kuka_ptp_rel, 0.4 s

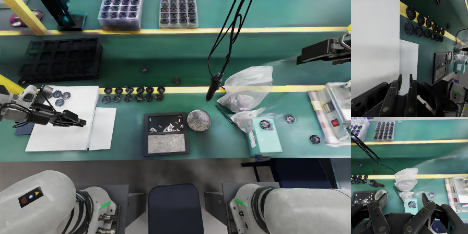R joints -3 -65 -9 -163 -5 127 -6, 346 -367 397, 49 0 -87, -2 -100 -1, 89. L joints 35 9 0 -150 -42 126 67, 323 390 68, 3 -64 -76, 4 -76 65, 24. Camera 63 -7 698, 41 -1 -91, -2 -100 1

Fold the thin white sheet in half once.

L: PTP_REL {A1 0.96, A2 -6.59, A3 1.09, A4 0.11, A5 4.03, A6 -5.86, A7 -4.21}
L: GRIP(24.3)
